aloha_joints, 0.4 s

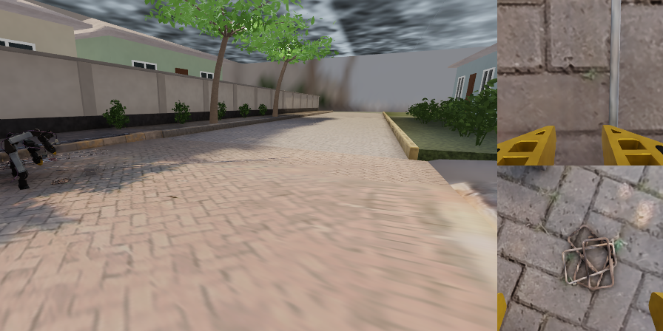R joints -13 76 97 -83 -7 -11, 272 -355 302, 47 1 -88, -1 -100 -2, 93. L joints -63 94 77 -56 -14 -39, 197 9 144, 34 -14 -93, -38 -93 0, 27. Camera -216 -3563 759, 69 69 -22, 71 -71 0
[-1.101, 1.645, 1.343, -0.980, -0.240, -0.678, 0.29, -0.232, 1.332, 1.692, -1.452, -0.114, -0.185, 1.00]

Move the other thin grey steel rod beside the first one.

[-0.890, 1.567, 1.293, -0.927, -0.140, -0.428, 0.30, -0.232, 1.332, 1.692, -1.452, -0.114, -0.185, 1.00]
